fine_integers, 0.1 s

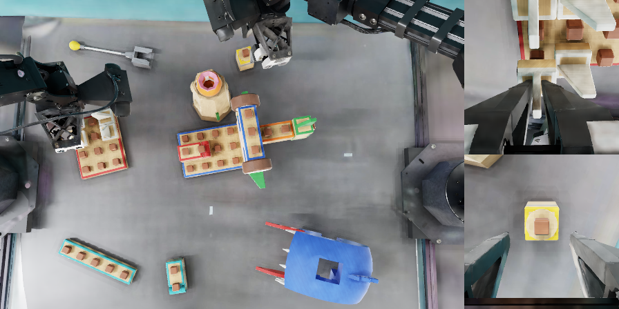R 283 -59 85, -8 25 -96, 95 31 1, 47. L 130 297 70, -7 25 -97, -97 -26 0, 5. Camera -13 -23 721, 12 0 -99, 2 -100 0
28290,-5868,8512,-17167,-23633,-2366,4705,13025,29737,7013,-23587,18041,3121,501

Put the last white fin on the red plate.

28292,-5869,8512,-17168,-23632,-2366,4758,13010,29841,6712,-23589,18043,3109,0
